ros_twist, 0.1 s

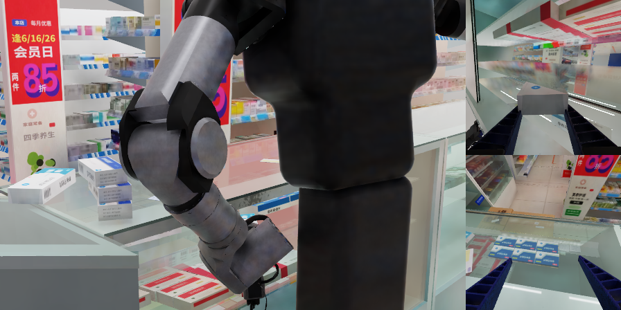R 345 -411 210, 77 32 -55, 39 -92 1, 103. L 164 76 -108, 83 -49 -26, 49 87 -8, 61. Camera -759 676 297, 83 -51 -21, -53 -85 0

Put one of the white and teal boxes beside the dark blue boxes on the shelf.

right_twist: {linear: {x: 0.000, y: 0.000, z: 0.000}, angular: {x: 0.00, y: 0.00, z: 0.00}}
right_gripper: {position: 0.103}
left_twist: {linear: {x: 0.056, y: -0.135, z: -0.013}, angular: {x: -0.03, y: 0.03, z: -0.30}}
left_gripper: {position: 0.054}
